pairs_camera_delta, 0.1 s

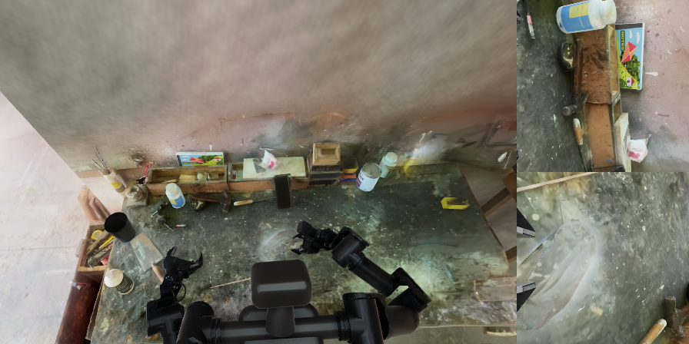R 160 319 1311, -63 29 72, 28 -78 56, 44. L -286 320 1256, 22 -61 76, 97 18 -14, 107. Camera 1336, -2 -57 -82

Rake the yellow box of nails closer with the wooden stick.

R: position x=-20 y=+37 z=-13 rotation rx=-0.7 ry=-2.2 rz=-13.7 grip=-8
